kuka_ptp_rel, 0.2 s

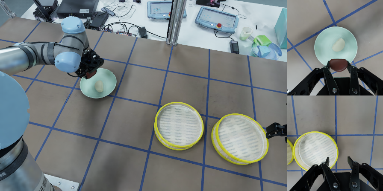R joints 59 -87 119 -124 -90 -31, 459 -491 124, 0 0 -100, 1 -100 0, 70. L joints -79 -113 -102 -51 94 129, 612 381 84, 5 9 -99, -89 46 0, 60. Camera 154 -10 785, 49 11 -87, 23 -97 1

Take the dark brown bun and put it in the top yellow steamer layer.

R: GRIP(69.6)
L: PTP_REL {A1 0.01, A2 1.38, A3 0.30, A4 -2.60, A5 -3.53, A6 7.38}
L: GRIP(60.4)
